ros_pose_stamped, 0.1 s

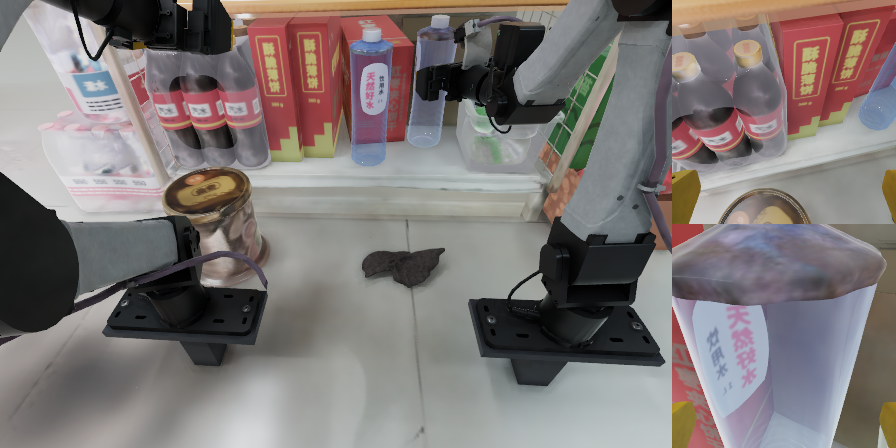R 473 -149 165, 90 43 -11, 43 -90 0, 93. L 235 246 295, 85 -18 -50, -21 -98 0, 93. Camera -264 5 410, 74 8 -67, 8 -100 -4
right_pose: {position: {x: 0.4725, y: -0.1486, z: 0.1653}, orientation: {x: -0.727, y: -0.165, z: -0.650, w: 0.148}}
right_gripper: {position: 0.0932}
left_pose: {position: {x: 0.2351, y: 0.2459, z: 0.2951}, orientation: {x: 0.861, y: -0.091, z: 0.497, w: 0.051}}
left_gripper: {position: 0.0928}

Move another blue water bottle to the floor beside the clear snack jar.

right_pose: {position: {x: 0.4825, y: -0.1403, z: 0.1613}, orientation: {x: -0.733, y: -0.156, z: -0.646, w: 0.145}}
right_gripper: {position: 0.0936}
left_pose: {position: {x: 0.2351, y: 0.2458, z: 0.2950}, orientation: {x: 0.861, y: -0.091, z: 0.497, w: 0.051}}
left_gripper: {position: 0.0938}
